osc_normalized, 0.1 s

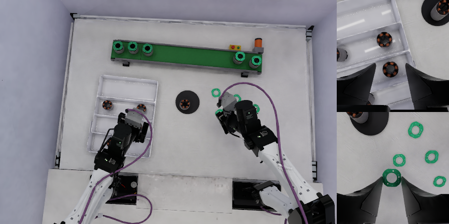R 292 -146 94, 44 37 -82, 63 -78 -1, 39. L 256 211 89, 73 -26 -63, -33 -94 0, 66. Camera 159 77 1064, 15 1 -99, 5 -100 0

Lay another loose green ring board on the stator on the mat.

[0.018, 0.085, -0.001, 0.000, -0.003, 0.031, 1.00, 0.000, 0.000, 0.000, 0.000, 0.000, 0.000, -0.41]
